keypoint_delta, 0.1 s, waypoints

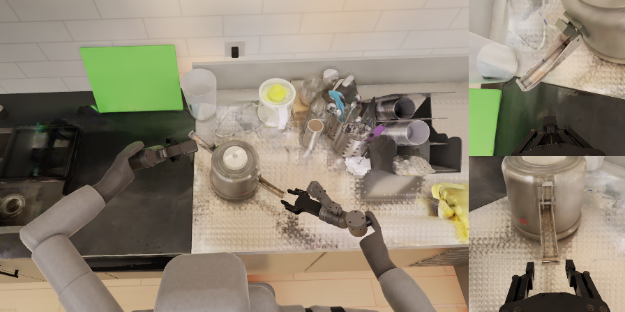R 178 1103 423, -75 41 52, 57 0 82, 42. L -218 1064 609, 32 74 58, 24 53 -81, 0. Camera 1222, -1 88 47, 100 1 0

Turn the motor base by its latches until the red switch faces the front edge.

R487512511497498499504499505 L500504493499493511495493509
